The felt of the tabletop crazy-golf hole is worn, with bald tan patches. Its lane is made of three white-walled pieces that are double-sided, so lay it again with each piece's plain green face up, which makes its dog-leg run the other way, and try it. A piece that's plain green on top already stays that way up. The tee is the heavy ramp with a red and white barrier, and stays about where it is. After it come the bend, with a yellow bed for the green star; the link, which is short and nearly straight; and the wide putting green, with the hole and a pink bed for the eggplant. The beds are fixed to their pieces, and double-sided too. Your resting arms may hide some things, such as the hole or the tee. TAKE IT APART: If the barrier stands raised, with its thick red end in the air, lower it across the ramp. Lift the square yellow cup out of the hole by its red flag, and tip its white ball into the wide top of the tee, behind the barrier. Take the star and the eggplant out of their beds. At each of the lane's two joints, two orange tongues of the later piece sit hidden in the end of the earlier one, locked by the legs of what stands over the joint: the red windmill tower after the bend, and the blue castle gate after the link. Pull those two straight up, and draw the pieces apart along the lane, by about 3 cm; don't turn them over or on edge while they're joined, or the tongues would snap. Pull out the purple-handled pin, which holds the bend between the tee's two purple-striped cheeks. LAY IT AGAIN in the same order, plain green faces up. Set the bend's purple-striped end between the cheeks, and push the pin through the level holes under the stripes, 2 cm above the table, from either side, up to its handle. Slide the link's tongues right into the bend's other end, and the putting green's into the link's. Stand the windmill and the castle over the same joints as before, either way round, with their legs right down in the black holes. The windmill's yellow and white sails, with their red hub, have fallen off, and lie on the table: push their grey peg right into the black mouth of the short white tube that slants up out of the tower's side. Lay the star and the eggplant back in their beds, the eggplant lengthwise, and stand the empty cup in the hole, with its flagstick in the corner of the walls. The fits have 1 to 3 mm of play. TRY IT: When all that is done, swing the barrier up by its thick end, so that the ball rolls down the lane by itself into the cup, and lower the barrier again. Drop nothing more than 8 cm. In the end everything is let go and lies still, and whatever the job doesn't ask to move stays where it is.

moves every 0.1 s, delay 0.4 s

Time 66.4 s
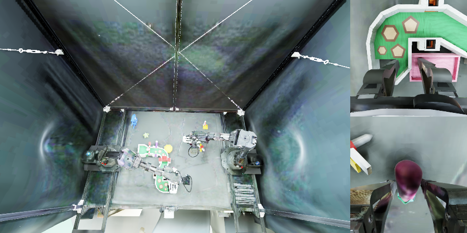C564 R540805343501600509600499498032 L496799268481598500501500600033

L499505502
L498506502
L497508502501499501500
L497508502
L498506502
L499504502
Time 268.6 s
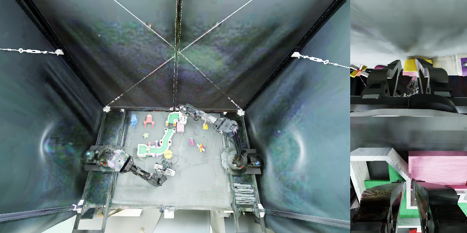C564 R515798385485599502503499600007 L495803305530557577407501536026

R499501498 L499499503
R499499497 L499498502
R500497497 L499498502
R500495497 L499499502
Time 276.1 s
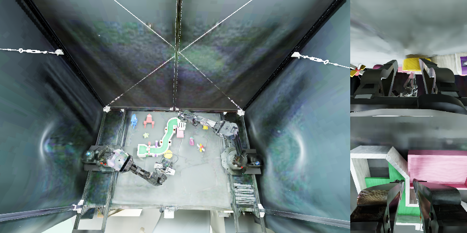C564 R513800374489599502501498600018 L494802306529557577406501535048

R501486504 L490468513494491507500
R502480504500499501500 L488474520492489508500
R504474503500498501500 L484478522490488511500
R508479499500490500500 L482480525488488512500
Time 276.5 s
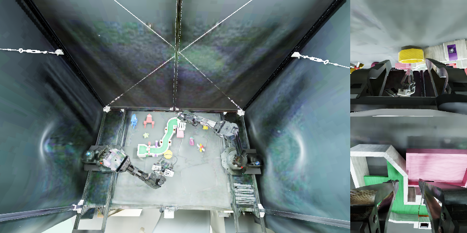C564 R514799374489599502500498600027 L490795303523559577406494532064

R513489495499484499500 L482483526487488511500
R515498492498481498500 L481486525485488510500
R517502490497481498500 L481488525484488509500
R517503490497481498500 L480491526482488508500
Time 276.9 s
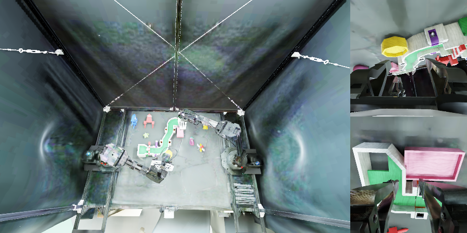C564 R514792372489599501496498600027 L484788310503568573404481522064

R517503491497481498500 L479493527481489507500
R517503491497481498500 L479494527481490505500
R518504491497481499500 L478495527480490503500
R517504490497480499500 L477497528480490501500
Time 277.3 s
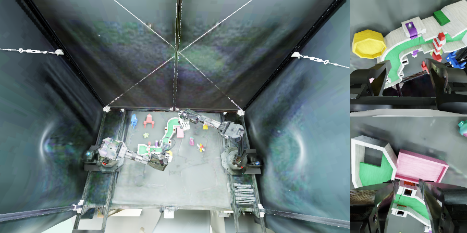C564 R518790368490599497471500596027 L476785320482578560406468513064

R517504492497481500500 L477497528479491499500
R517504492497481500500 L477498528479491497500
R517504491496481500500 L478498528479491495500
R517503491496481500500 L478500529480492492500
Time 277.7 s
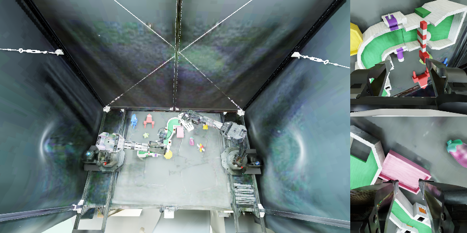C564 R522789363492599492447502585027 L468784330469587537408463511064

R518505491496481500500 L478500530481492490500
R517505491496481501500 L478502530483492487500
R517505491496481501500 L478504530484492486500
R516505492496482501500 L479509529486492484500
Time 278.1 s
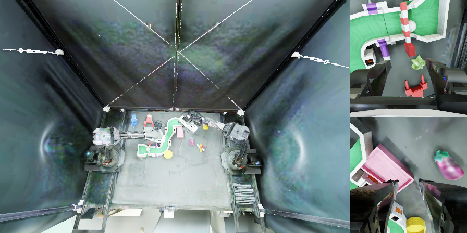C564 R527789358494599487426504567027 L460785340468594510406467512064

R516505492496483501500 L480513529488492483500
R512505496497489501500 L487509520492494487500
R512506495497488501500 L492515511496495491500
R513506495497487501500 L497521504497497493500
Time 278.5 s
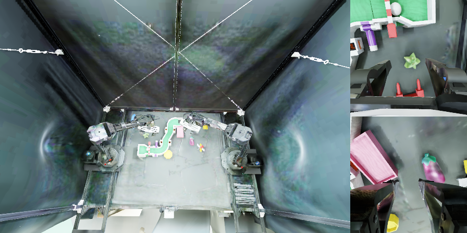C564 R531789353496598483411504545027 L452787352481597487402482510064

R511506496497489501500 L499519502498498495500
R512508495496488501500 L498513502498498498500
R512510493496485502500 L500506500
R510508495497490501500 L500503499
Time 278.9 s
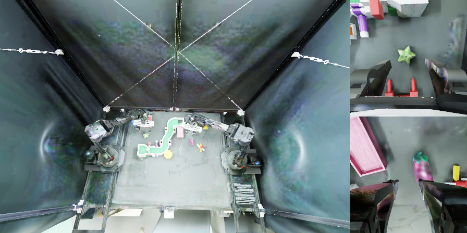C564 R534789349497598479404503527027 L446791358495597477400497506064

R507511497498495500500 L500502500
R505512499498497500500 L500502500
R505514498498497500500 L500502500
R504514498498498500500
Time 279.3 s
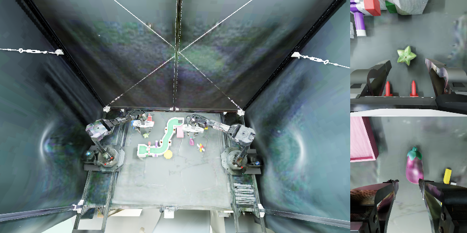C564 R538790346499597476400501509027 L446795359498597476400499505064

R504514498498498499500
R504514497498497499500
R504514497498497499500
R503513498
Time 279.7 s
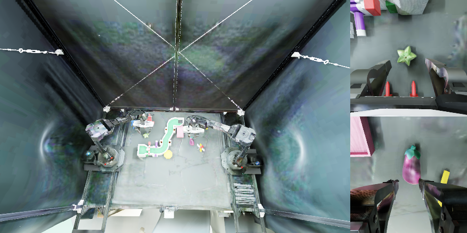C564 R539792344499597475400499503027 L446795359499597476400500505064

R503511499
R502510499
R502510499
R502510500
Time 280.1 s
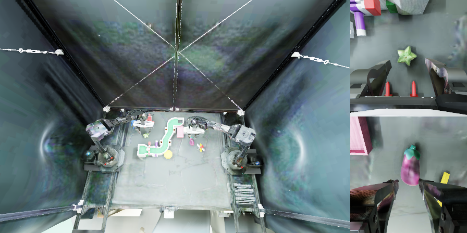C564 R539794344498597475400498500027 L446795359499597475400500504064

R503510500
R502510499
R502510500
R503510499
R503510500
R502510500
R502509500
R503510499
R502509500
R502509500
R502510500
R503510499
R502510500
R502510500
R502509500
R502510500
R503510499
R502509500
R502509500
R503510500
R502509500499500498529 L502502498
R502509500498500498529 L503504497501501499500
R503510500498500498517 L504506495
R502509500 L503506494
R503513500498500497500 L503506495
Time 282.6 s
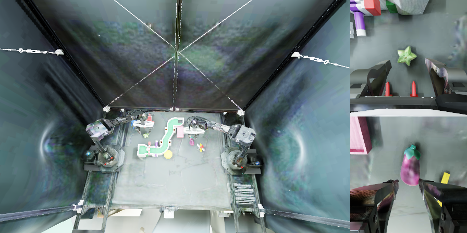C564 R539794343498597475400498499032 L446795359499597475400500504064

R504515501498500497500 L502508495
R504518502498500497500 L502509495
R504519501498500497500 L502509495
R504518501498500497500 L503507495
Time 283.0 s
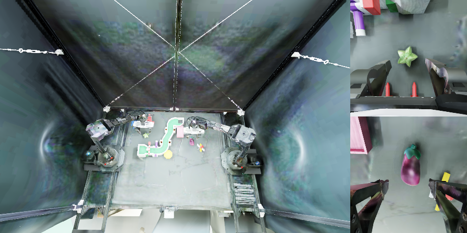C564 R539794343498597475400498499055 L446797359500597476400501504064

R505518500498500497500 L502507495
R505518500498500497500 L501508495
R504519499498500497500 L501509495
R504519497498500497500 L502508495
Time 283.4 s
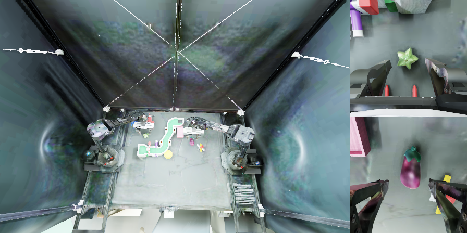C564 R539796343499597474400499499055 L446799358500597476400501504064

R504519498 L502508496
R504519497498500498500 L502506496
R504519497498500498500 L502503496
R504519496498500497500 L501502497
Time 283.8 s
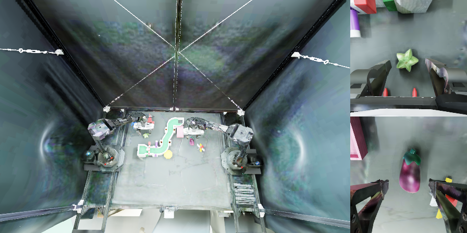C564 R539799343500597474400499499055 L446802357500597476400501504064

R504519496498500497500 L501501496
R504519496498500498500 L501501496
R504516497498501498500 L502501496
R504513498498500498500 L502500497
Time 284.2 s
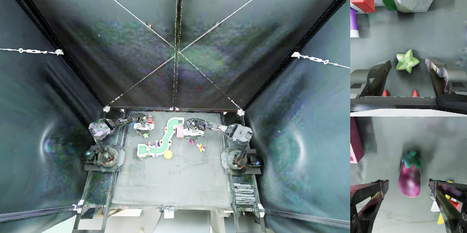C564 R540802343500597474400499499055 L446803357500597476400501504064

R504512498498500497500 L502501497
R504511498498500497500 L502501496
R504511499498500497500 L501501497
R504510499498500497500 L502501497
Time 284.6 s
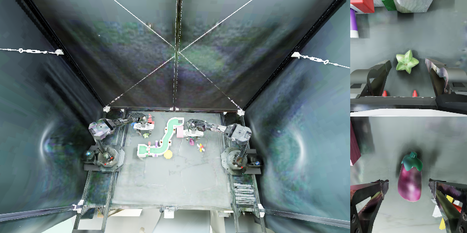C564 R539804342499597474400499499055 L446803357500597476400500504064

R504510499498500498500 L502501497
R504510500 L502501496
R504510500498501497500 L502501496
R504510499498501497500 L502501497
R504510500498501498500 L501501497
R504510500 L502501497
R504510500 L502501497
R504510500498501497500 L501501496
R504510500498500497500 L502500497
R504510500498500497500 L502501497
R503510500 L502501497
R503509501 L502500497
R502509501 L502500497
R503509500 L502501497
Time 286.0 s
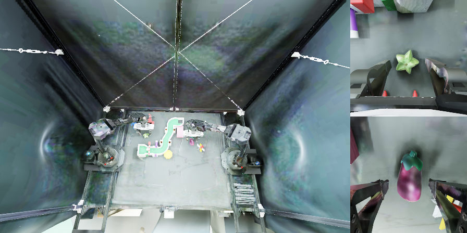C564 R540805341500596473400500498055 L446803357500597476400501504064

R503509501 L501501497
R502509501 L502501497
R502509501 L502500497
R503509501 L501501496
R502509501 L502501497
R503509501499501498460 L502501496500501500460
R502509501499501498460 L502501496500501500460
R503509500499501498460 L501502495500501500460
R503509500499501498468 L502501495500501500463
R503509500498501498468 L502502495500501500463
R503509501499501498468 L502501496500501500463
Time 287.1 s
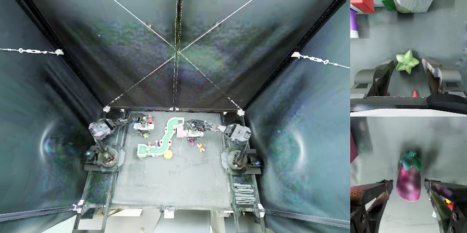C564 R540805341500596473400500498038 L446803357500597476400501504045

R503501502 L502494496
R503494502 L502486497
R502482502 L504474495
R500472504 L507465496
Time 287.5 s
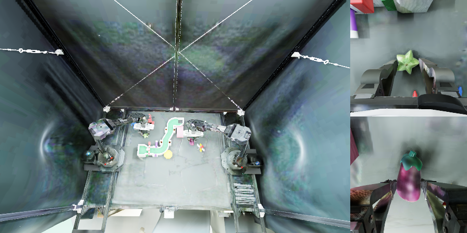C564 R540805341500596473400500498032 L446803357500597476400501504038

R489473511 L512458496502500499490
R481480519500502500490 L514456494503499499490
R478487522 L514458493503499498490
R477495525499503499490 L518461489503498498490
R475498527 L522463485502496498490
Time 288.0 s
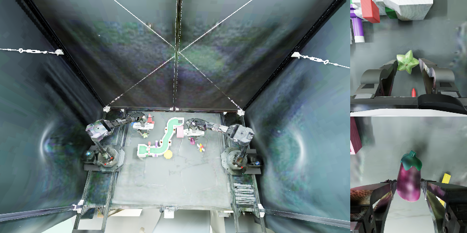C564 R540797341502596473400501498032 L446796355499597475400499504038

R474500529499503499490 L526463481502495498490
R475502529500503499490 L530469478502494498490
R476503529500503499490 L532474475503493498490
R477503528500503499490 L533478474503493498490
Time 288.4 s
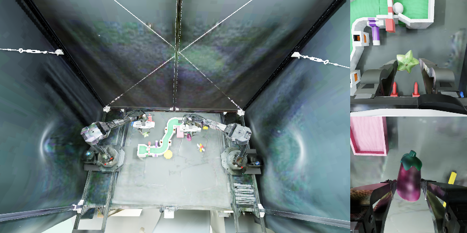C564 R532790347500596473400500498032 L450784352499597476400499500038

R482508523499503499490 L535483473502493497490
R486513520499503499490 L536487473501492497490
R489516518 L537491472501492497490
R494514514 L537496472501492498490
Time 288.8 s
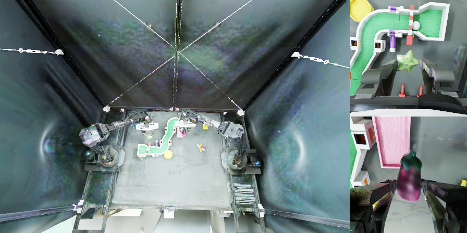C564 R522788355500597474400499499032 L459775345501598478400499490038

R499510511 L537500471500493498490
R501508509 L536501472500493498490
R502508508 L536505472499493498490
R502508508 L535509471499493498490
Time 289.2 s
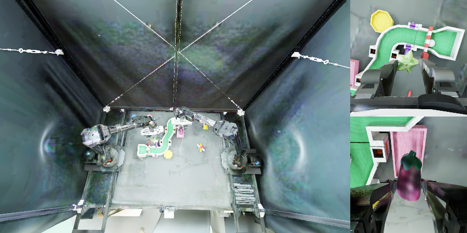C564 R517790359500597474400500500032 L470772336505598480402501479038

R502508508 L534511472499493498490
R502507509 L530516475499494498490
R501507508 L524519479499495499490
R502508508 L519518485499496499490
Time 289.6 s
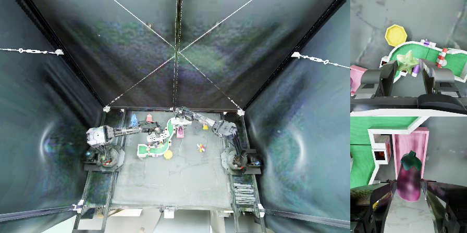C564 R517790359499597474400500500032 L481774327508598480405501469038

R502508508 L516514486499497499490
R502508508 L512508490
R502508509 L509506492
R502508509 L506507494
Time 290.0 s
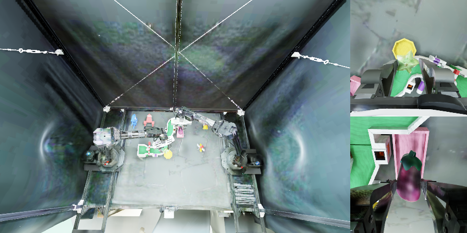C564 R517790359499597474400500500032 L489781319510597479408501461038

R502505506 L505508495
R501504505 L503508495
R501504504 L501508494
R501504504 L501508494
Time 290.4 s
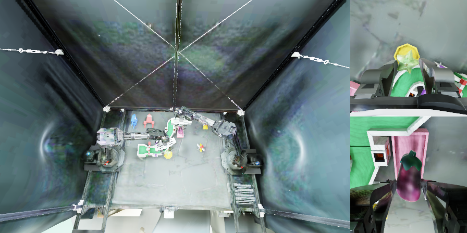C564 R517791360500596474400500501032 L492786317510597478409501459038

R501504504 L501509493
R501504504 L501507494
R500504504 L501504494
R501504504 L500502494
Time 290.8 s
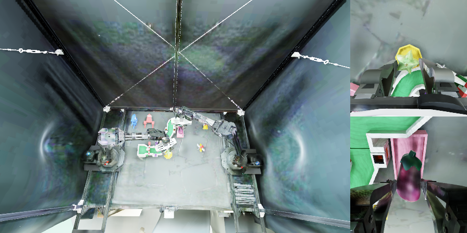C564 R517791360500596474400500501032 L493788317511597479409501458038

R501504504 L499501495
R500503505 L500500495
R501504504 L501500495
R501504504 L501500495
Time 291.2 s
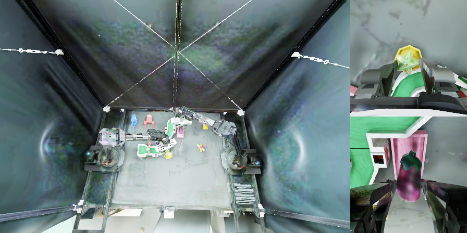C564 R517791360500596474400500501032 L493790317511597479409501458038

R500504504 L500500495
R501504504 L500500495
R501504504 L501500495
R501504504 L501500495
R501504504 L501500495
R500504504 L500500495
R501504504 L500499495
R501505504 L501500495
R501504504 L500500495
R500504504 L500499495
R500504504 L501499495
R501504504 L500500495
R501504504 L500500495
R501504504 L500500495
R500504504 L501500495
R501504503 L500500495
R501505504 L501499495
R501504503 L500500495
R501504504 L500500495
R500507502 L500502495
R501509501 L501503495
R501512500499502499490 L501505495
R502515497499502499490 L501506495500501501490
R501515496498502499490 L501506496
R501515496498502498490 L501506496
R501513495498502498490 L502504495
R502514497 L502505496
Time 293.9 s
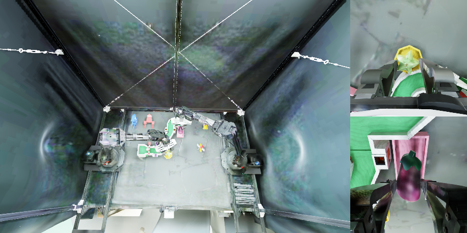C564 R517792361499597474400499502032 L493792317511597479409501458038

R502515498 L501507495
R502516499 L500509495
R502515500 L500508495
R503516500 L500509495
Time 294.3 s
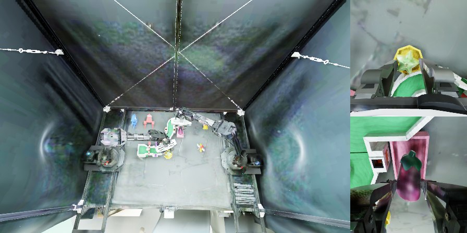C564 R517794360498596474400500504032 L493794317510597479409500458038

R500500500500500500490 L500500500500500500490
R500500500 L500500500
L500500500
L500499499
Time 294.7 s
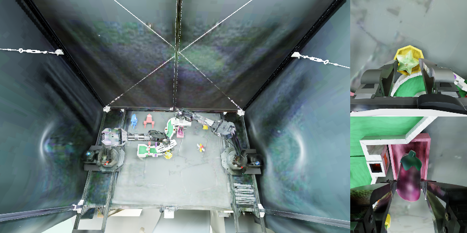C564 R516797360498596474400500505032 L493795317511597479409501458038

L500498499
L499498499
R501504501 L499498497
R502506501500500499490 L499496496
R504509499 L498496495
R504509499 L498496495
R503507500 L498497494500502501490
R501504499 L498498492500502502490
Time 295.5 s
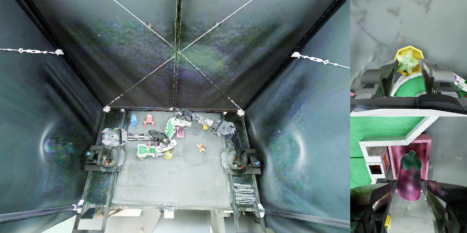C564 R516798360498597474400499505032 L493795317511597478409501458038

R502504499 L498500493
R502504500 L500503494
R502504499 L501506496
R501504499 L501508496
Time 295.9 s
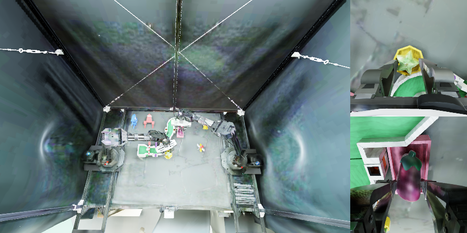C564 R517799360498597474400500505032 L493795317510597478409500458038

R502504500 L501508497
R502504499 L500506496
R502505499 L500503497
R502504500 L500502496
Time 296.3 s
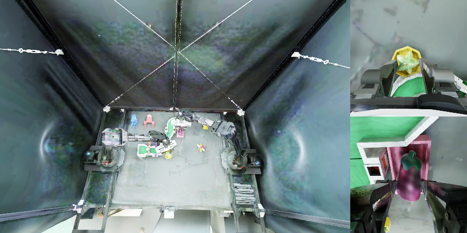C564 R517799360498597474400500505032 L492797316509597478409499458038

R501504499 L500502496
R502503500 L500502496
R501503500 L500502496
R501502499 L500502496
R501503499 L500502496
R501502500 L500502496
R501502499 L499502496
R501502500 L500501497
R501503499 L500502497
R501502499 L500502496
R501502499 L500502497
R500503500 L500502497
R501503500 L500502496
R501503499 L500502497
R500500500 L500500500500500500490
R500500500500500500490
L500499500
L500498501
L499497500
L499496501
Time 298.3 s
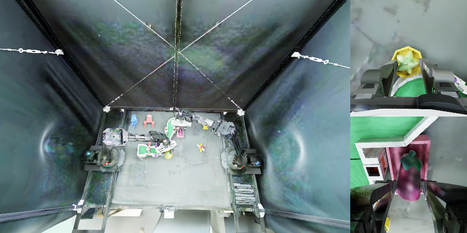C564 R517799360499596474400500505032 L493798316509597478409499458038

L499495501
L500496500
R500500500500500500514 L500495500500500500527
R500499500500500500512 L499496501500500500527
R500500500500500500510 L500496501500500500523
L501495501500500499506
L501496501
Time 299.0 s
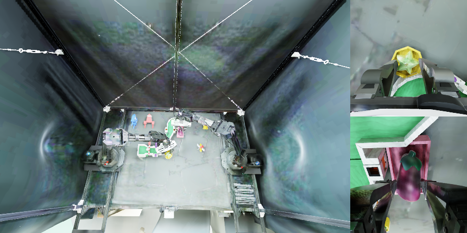C564 R517799360498597474400500505033 L492798316509597478409499458039

L501496501
L501496502
L502495501
L502495502
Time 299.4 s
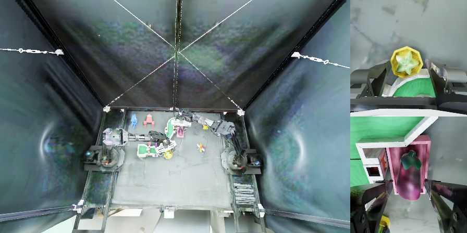C564 R517799360498597474400500505043 L492798316508597478409498459064

R500492503 L501488505
R501484506 L501481508501499499500
R500473506500499502500 L499473513502500497500
R501465507500498503500 L497468521503501496500
R505468504499493506500 L491473531504503496500
R508473499498490507500 L486480537505505496500
R510480497497490507500 L484485538505504496500
R511486496497490507500 L480490538506504497500
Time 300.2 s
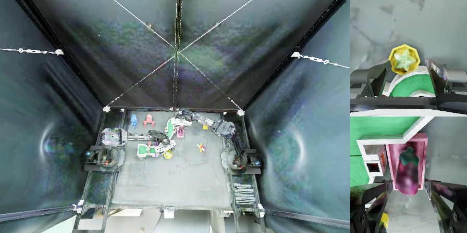C564 R517795361500596473400501504043 L490795317507597478408497460064

R511490495497489508500 L480491539506504497500
R510490496497489508500 L481492539506505497500
R510491496498490508500 L481492541506505498500
R511492495498490509500 L480493540506505498500
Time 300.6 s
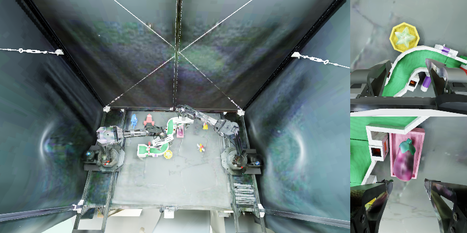C564 R520788360497595470401494491043 L486790328508598482406502466064

R510492495498490509500 L479493540506505498500
R511493495498490509500 L479493540506505499500
R510494495498490509500 L479493541507505499500
R510494495498490509500 L479494540507505499500
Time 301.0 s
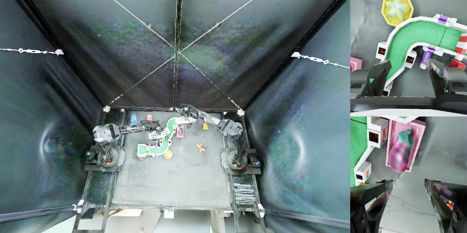C564 R524786358493594466404485477043 L479789341509599488404505473064

R510494495499490509500 L479494540506505500500
R510495495499490510500 L479493541506505500500
R510495495499491510500 L481493541506505500500
R511496495499491510500 L481493542506505501500
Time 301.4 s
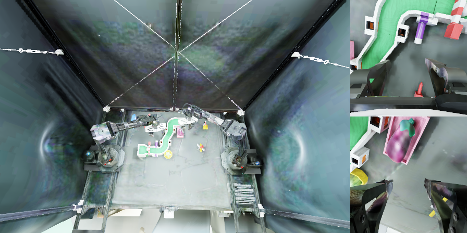C564 R527785356489592463410474464043 L472789354508599493402507481064

R511497494499491510500 L481493543506505501500
R510497494499491510500 L481495542506505502500
R511497493500490510500 L480496543506505502500
R511497494500490511500 L480496542505506502500
